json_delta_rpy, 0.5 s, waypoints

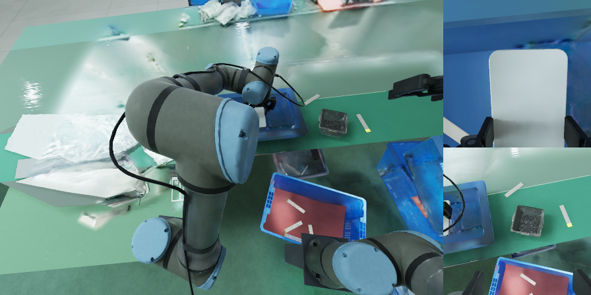R 374 -337 437, 48 1 -88, 2 -100 -1, 88. L 581 -13 68, 0 0 -100, 12 -99 0, 70. Camera 23 44 797, 44 11 -89, 12 -99 -7

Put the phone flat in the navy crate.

{"left": {"position": {"x": -2.0, "y": 0.1, "z": -46.9}, "rotation": {"roll": 0.1, "pitch": 0.1, "yaw": -0.1}, "grip": 0.34}}
